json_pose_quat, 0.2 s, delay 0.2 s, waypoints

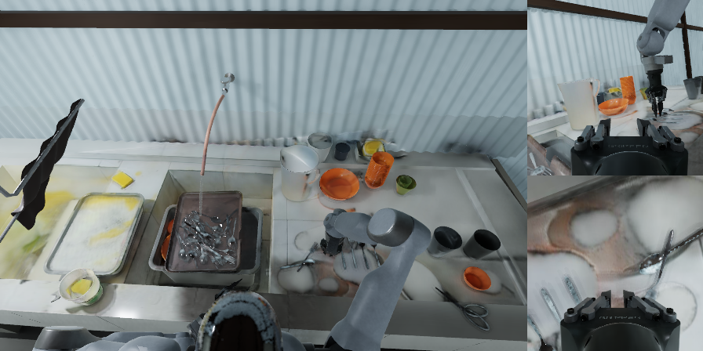R 476 -322 80, 5 -2 -100, 39 92 0, 18. L 303 49 206, 71 -71 -1, -70 -70 -16, 41. Camera -76 -44 1296, 65 1 -76, -1 -100 -2
{"right": {"position": [0.476, -0.322, 0.080], "rotation": [0.027, 0.196, 0.980, -0.004], "gripper": 0.018}, "left": {"position": [0.303, 0.049, 0.206], "rotation": [0.215, 0.633, -0.324, 0.669], "gripper": 0.041}}

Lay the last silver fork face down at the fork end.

{"right": {"position": [0.494, -0.269, 0.070], "rotation": [0.008, 0.281, 0.960, 0.000]}, "left": {"position": [0.303, 0.049, 0.207], "rotation": [0.308, 0.674, -0.227, 0.632], "gripper": 0.042}}
